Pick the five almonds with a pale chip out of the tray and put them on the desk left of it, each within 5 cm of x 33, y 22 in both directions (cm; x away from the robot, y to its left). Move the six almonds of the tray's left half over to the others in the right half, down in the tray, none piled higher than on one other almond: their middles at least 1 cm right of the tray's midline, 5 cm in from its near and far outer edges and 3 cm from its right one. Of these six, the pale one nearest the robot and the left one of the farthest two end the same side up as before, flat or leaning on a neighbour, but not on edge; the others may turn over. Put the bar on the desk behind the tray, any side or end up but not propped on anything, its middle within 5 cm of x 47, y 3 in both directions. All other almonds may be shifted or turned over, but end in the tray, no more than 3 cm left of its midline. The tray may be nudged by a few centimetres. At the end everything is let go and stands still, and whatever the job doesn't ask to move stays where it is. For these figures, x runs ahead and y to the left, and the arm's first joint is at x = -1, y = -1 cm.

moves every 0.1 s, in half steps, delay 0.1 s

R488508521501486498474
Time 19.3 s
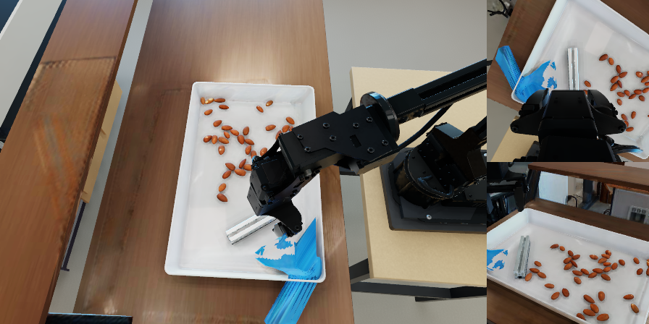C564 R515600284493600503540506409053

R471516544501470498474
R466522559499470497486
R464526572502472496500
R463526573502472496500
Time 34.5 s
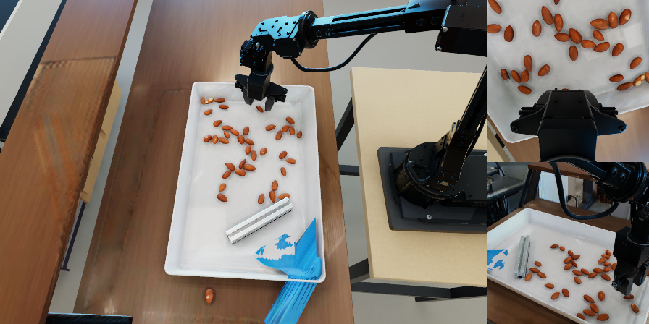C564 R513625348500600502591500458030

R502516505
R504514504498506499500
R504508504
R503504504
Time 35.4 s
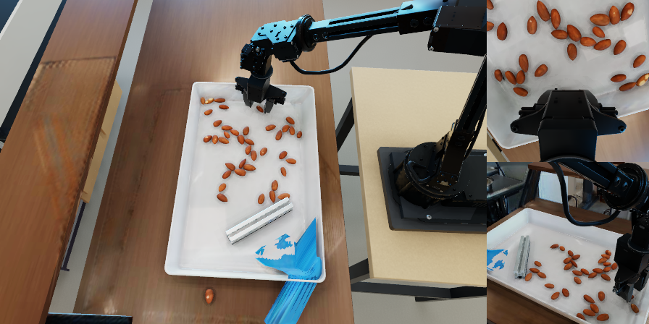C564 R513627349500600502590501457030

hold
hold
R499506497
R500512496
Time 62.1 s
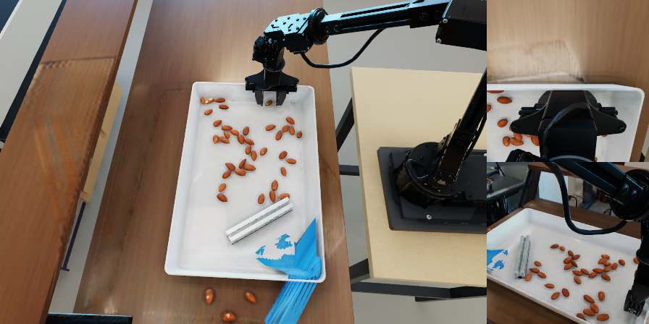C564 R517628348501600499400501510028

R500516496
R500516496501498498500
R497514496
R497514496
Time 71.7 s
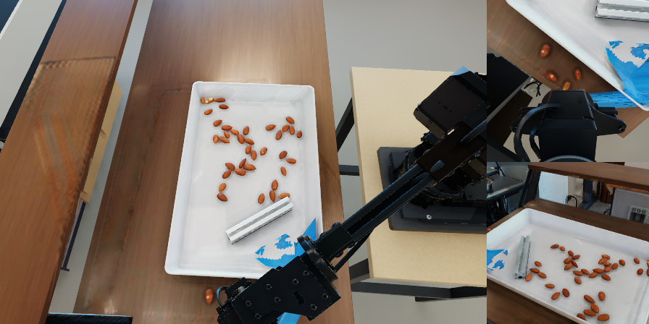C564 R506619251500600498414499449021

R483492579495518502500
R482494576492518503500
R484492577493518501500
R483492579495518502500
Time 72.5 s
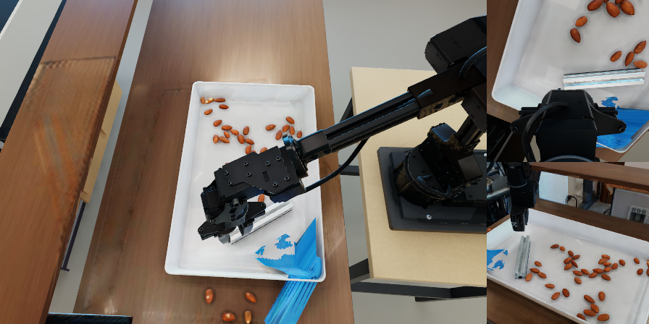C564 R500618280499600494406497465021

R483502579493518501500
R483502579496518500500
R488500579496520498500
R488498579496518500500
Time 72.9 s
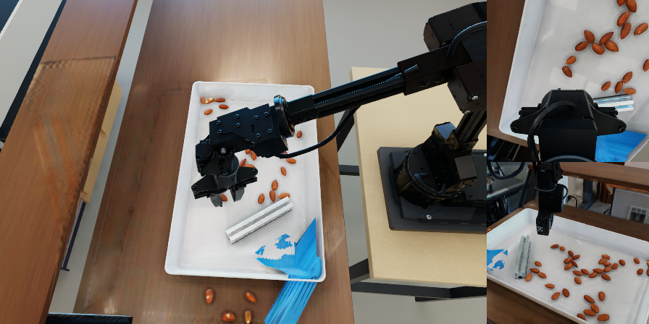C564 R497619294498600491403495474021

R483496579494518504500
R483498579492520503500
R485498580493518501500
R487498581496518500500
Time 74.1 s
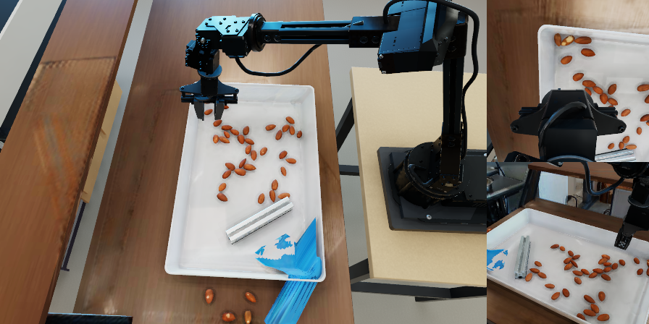C564 R488619334491598485400492502021

R493510537496508500500
R497508532496508500500
R498512521497508501500
R499514515497506501500
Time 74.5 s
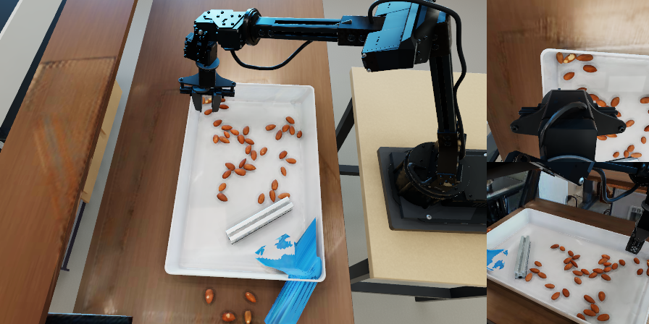C564 R487622340491598484401492506021

R500514509
R500514509
R498512508499504502500
R500514509497506501500
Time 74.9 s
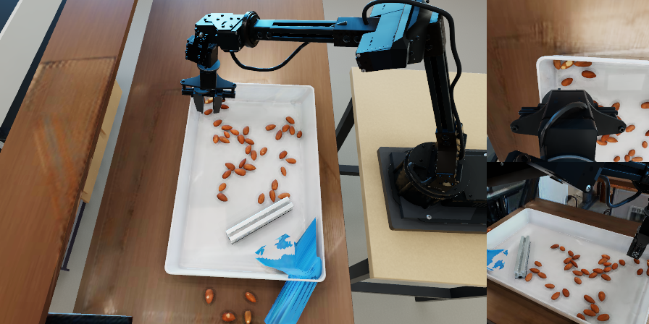C564 R487624341492598483400493507021

R500512509497506501500
R501508507
R500502504
R499500506
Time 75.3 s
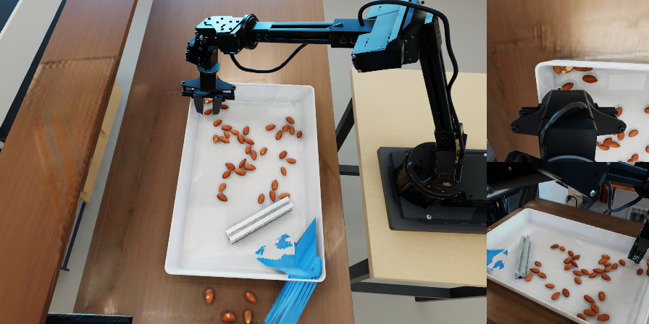C564 R486626341491598483401493508021

R500498504
hold
hold
hold
hold
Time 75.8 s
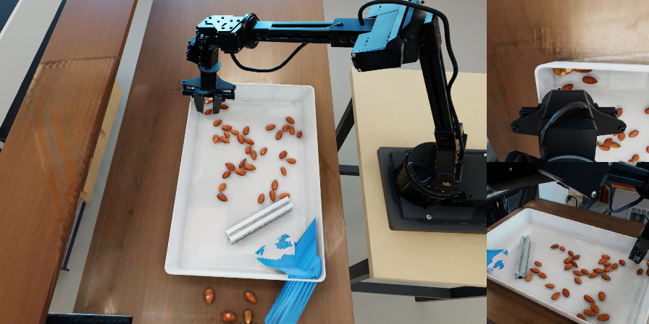C564 R486626342491598482401492509021

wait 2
R495510497499500502479
R492520494499498502479
R496524494501498498493
R501522494
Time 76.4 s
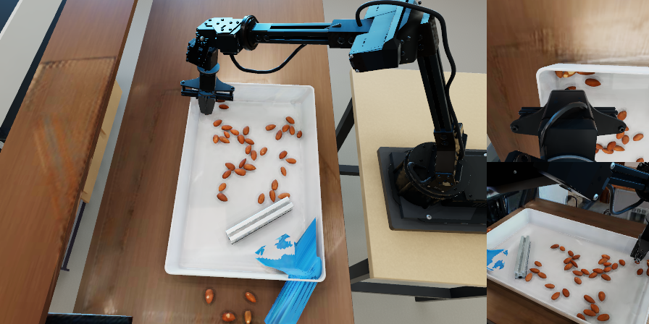C564 R485628342489598482401491510000

R497504487500498500500
R498490481501500503500
R498492472
R500496464
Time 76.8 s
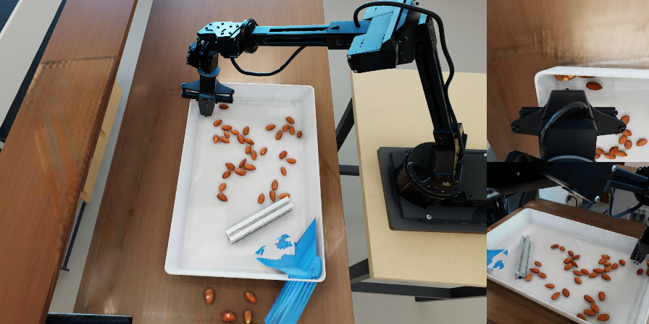C564 R485629342488598483401490511000

R497500456
R497500456
R498500454
R499500453
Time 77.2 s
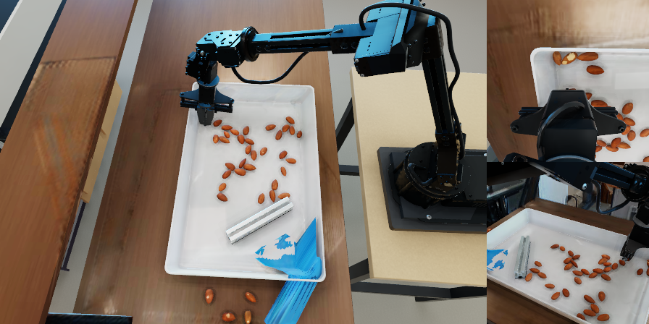C564 R485629336488598483401490511000

R499488466
R498472481
R503486517500498496500
R507500548
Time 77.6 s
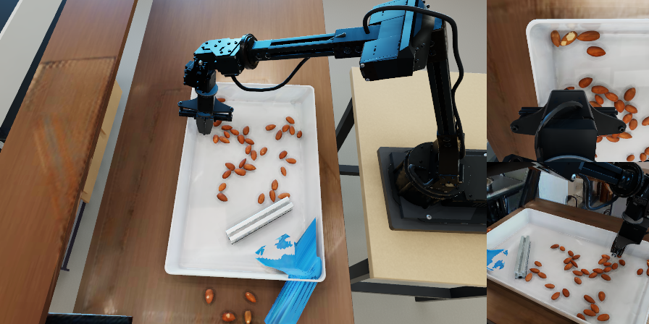C564 R485628331489598482401491511000

R508502564
R512502580
R509506572
R507508562
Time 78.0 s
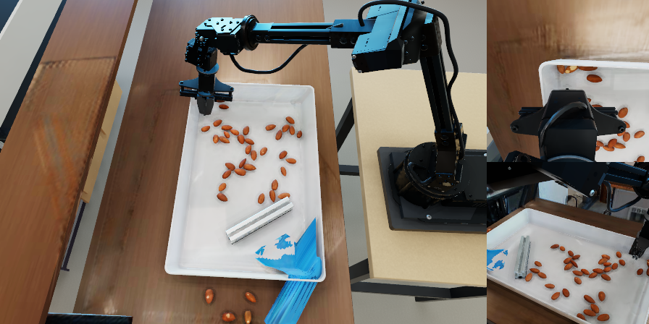C564 R485626343488598483401489510000

R507514535
R505518512
R503518499
R502516496
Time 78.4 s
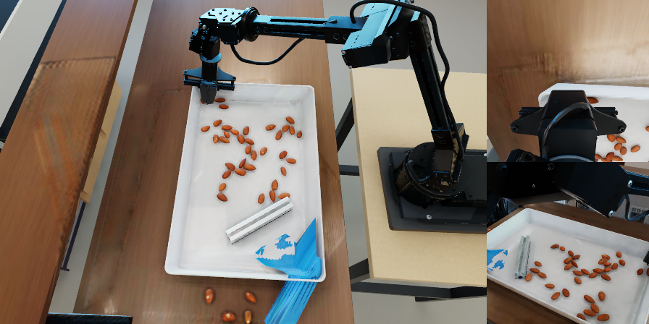C564 R486628349488598483401490511000

R498504486
R495492473500498500500
R495492466
R497498461
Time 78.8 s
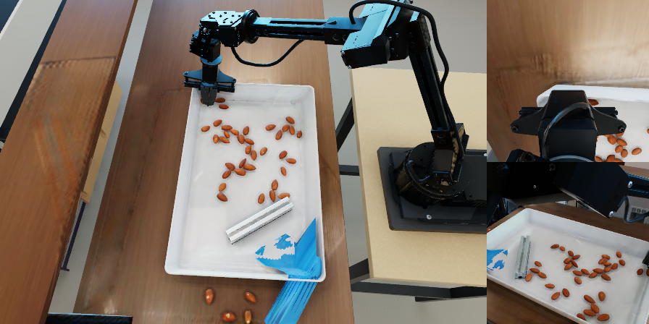C564 R486629348488598483401490511000

R496500453
R497500452
R499500466
R500486482
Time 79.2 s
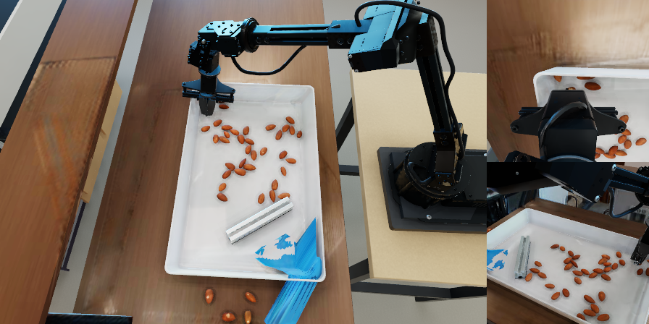C564 R485629342488598483401490511000

R500472491
R500478496508492497500
R498484499514488498500
R496488498519484498500
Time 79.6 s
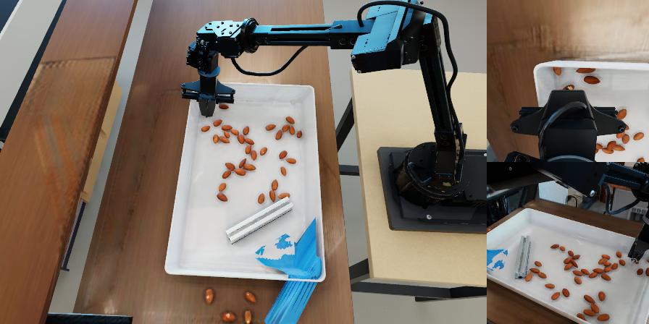C564 R486628341490598484401491509000

R497490501519484498500
R500490500520484496500
R504492500521482493500
R503490499521480493500
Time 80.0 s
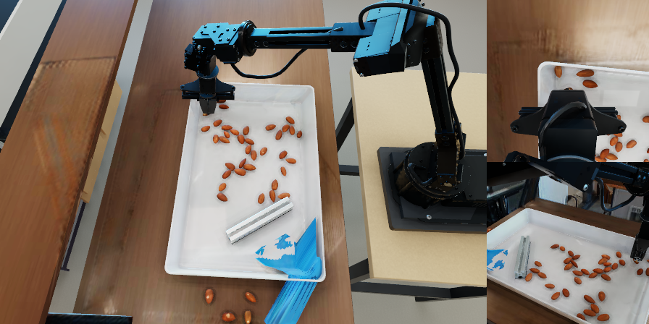C564 R487627343494600496400494500000

R498490499521480495500
R499492497516444495500
R499492493508408493500
R499494493506402492500
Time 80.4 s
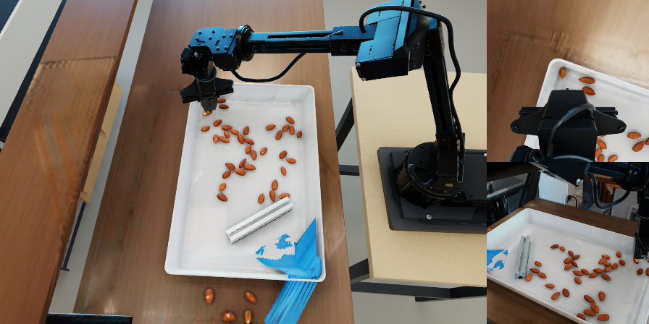C564 R487627343497600506406499467000

R500494496506402492500
R500494496506402492500
R500494496506402492500
R498494495506400492500
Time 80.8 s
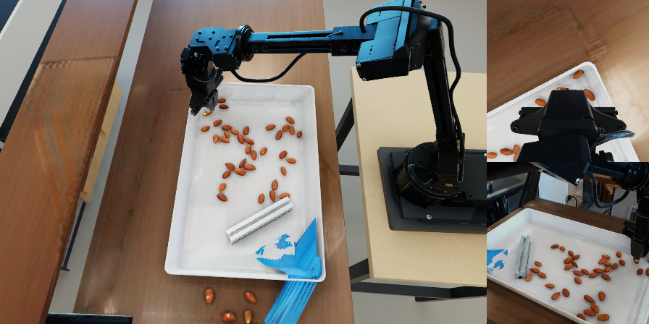C564 R489626344497600507453505412000

R498496495506402492500
R498494495506402492500
R498494495506402492500
R498496495504446496500
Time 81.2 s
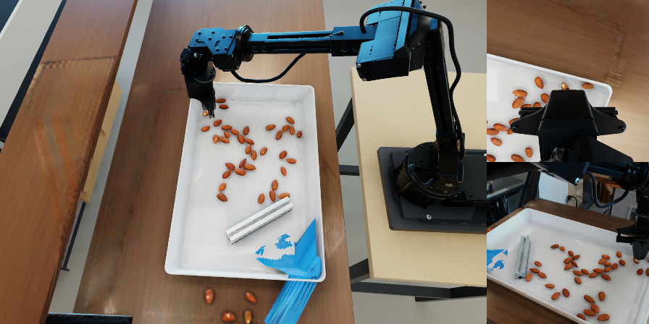C564 R489626346497600508527509404000

R501496494503488499500
R500496496
R500496496
R500494496
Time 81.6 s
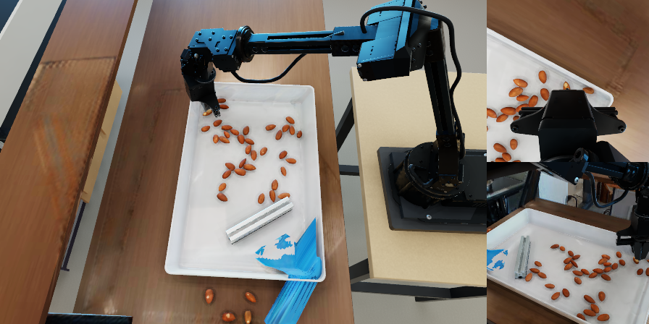C564 R489626346496600508540509409000

R497494496
R499496497
hold
hold
hold
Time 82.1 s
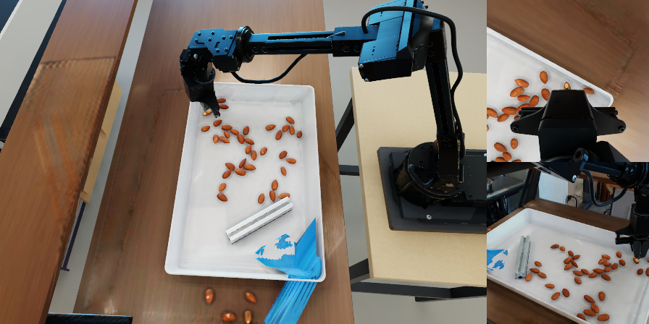C564 R489626346496600509541510409000

hold
hold
R501500498498500499521
R500500500500500500521
R498500499500500500514
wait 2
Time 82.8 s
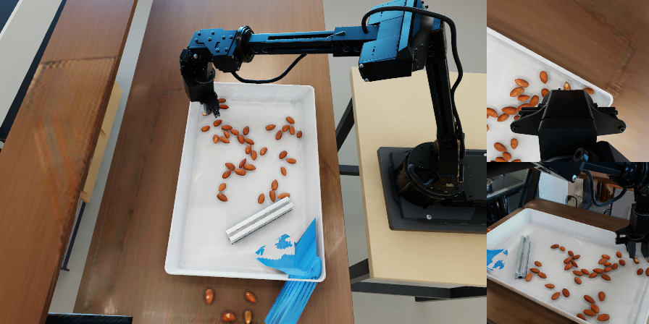C564 R489626345496600509541510409020

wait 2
R500512500
R503524499
R504528500499502497500
R504524497
R501518498
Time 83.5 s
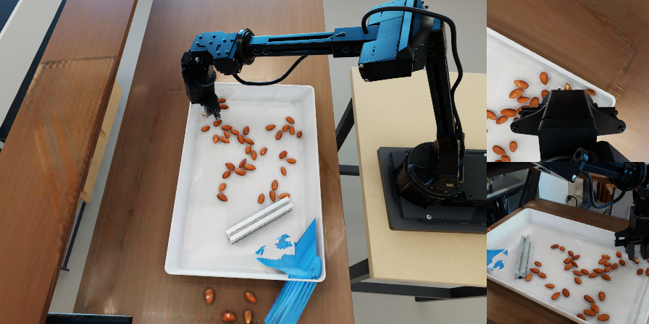C564 R489627345495599509541510409020

R503522499
R504524500499502497500
R505524498
R504518500
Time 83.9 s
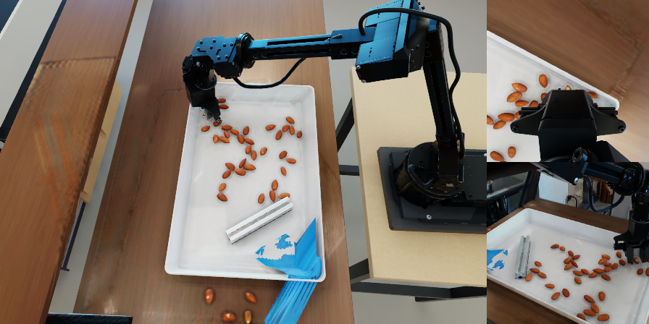C564 R489630345495599509541510409020

R503514499
R503510499
R502508501
R501508498
R503508499
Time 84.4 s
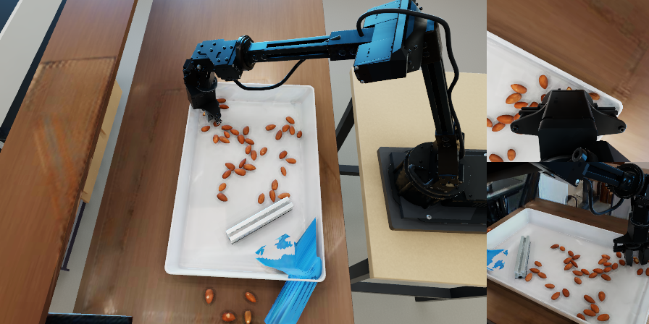C564 R489631345496600509540510409020

R502504501
R502504501
hold
hold
R500502500499500497485
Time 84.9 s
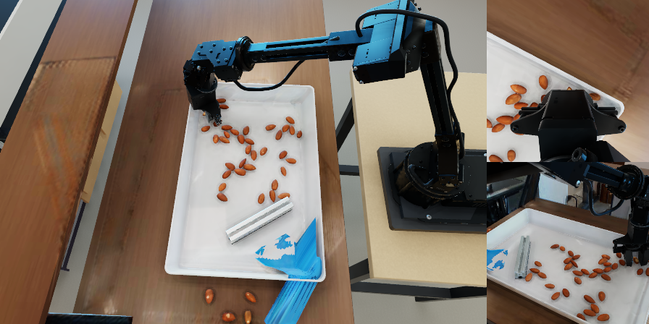C564 R489631345496600509540510409020

R500502500499498497485
R500502500500500500494
hold
hold
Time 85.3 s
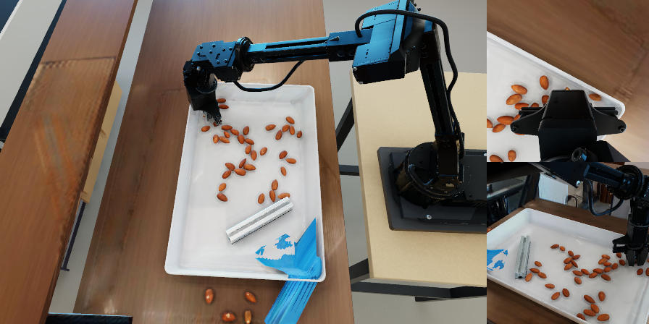C564 R489631345496600509541509409009

hold
R498478504502498501491
R496458503501498503491
R496452500500498504504
R494450499
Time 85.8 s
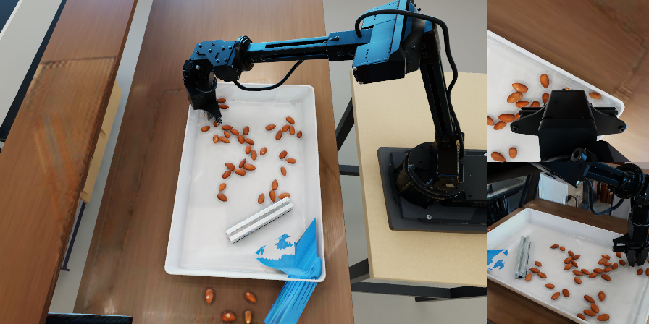C564 R490630345498600509541509409009

R496462500500500504490
R496478500
R496486498500500504504
R496486500
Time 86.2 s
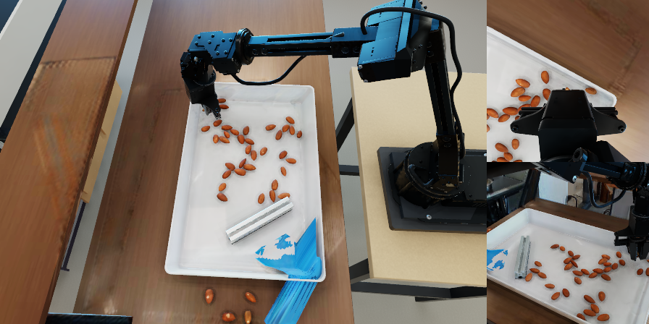C564 R489627345498600509541509409009

R496486498500500504490
R496488498
R498490499501500503504
R498494499
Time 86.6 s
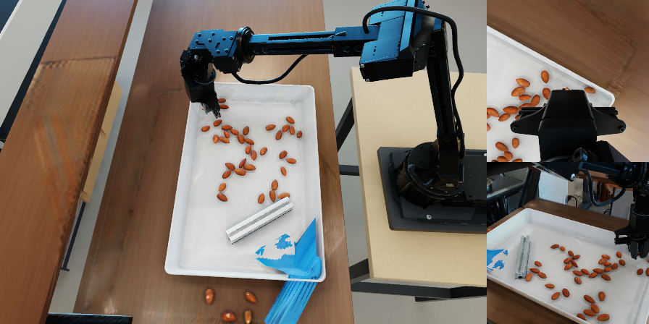C564 R489625345497600509541510409009

R500496500500500500490
hold
R500500500500500500504
R503484486497516501500
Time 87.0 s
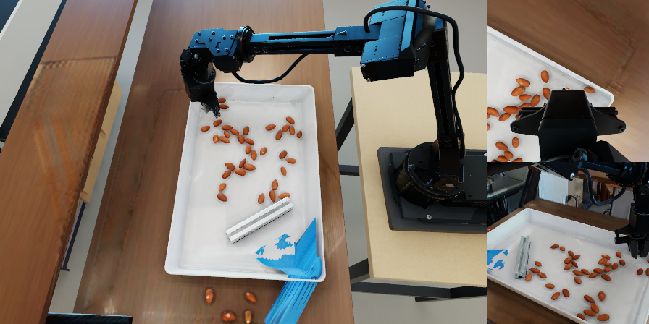C564 R489625345496599509541510409009

R507468468496532500490
R508468448498534499491
R508476435500532500504
R509486424498532499500
